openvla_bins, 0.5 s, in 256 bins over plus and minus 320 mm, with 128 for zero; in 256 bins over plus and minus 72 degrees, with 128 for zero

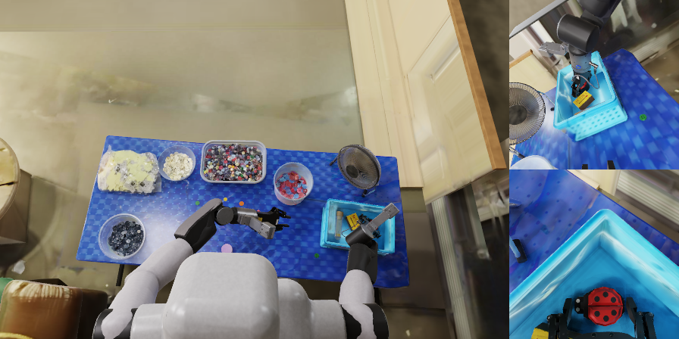R 468 225 1405, 43 -1 90, 58 77 -27, 68. L 115 189 1272, 86 16 49, -24 96 11, 24. Camera 1419, 1 -34 -94

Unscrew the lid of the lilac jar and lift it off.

128 116 96 128 128 128 246 128 128 128 128 128 128 86
